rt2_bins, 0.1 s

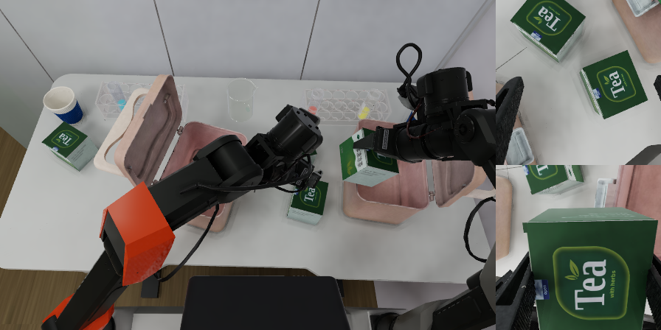R 324 -245 216, 37 32 -87, -2 -94 -35, 69. L 313 -93 193, 54 -44 -71, -60 -80 4, 100. Camera 2 9 776, 46 -1 -89, 1 -100 2

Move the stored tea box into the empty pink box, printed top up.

0 125 112 124 107 132 121 89 121 121 113 127 121 154 1
